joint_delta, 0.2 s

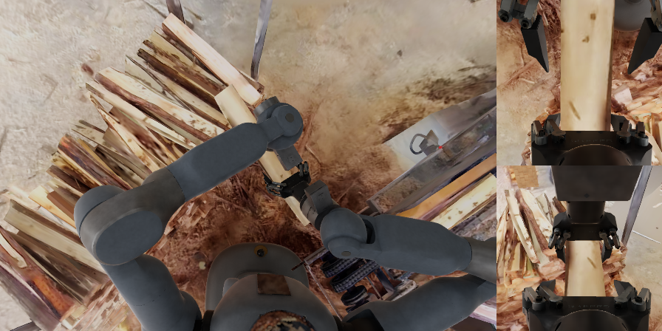R joints -131 -34 119 138 139 -27 56, 417 -13 1106, 63 44 -64, 57 -82 0, 86. L joints 101 80 -80 -89 -41 1 71, 481 31 1065, 14 10 -99, -58 82 0, 73. Camera 220 59 1937, 23 1 -97, 4 -100 0

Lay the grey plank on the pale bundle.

R488489492492481507497501 L500500500500500500500459
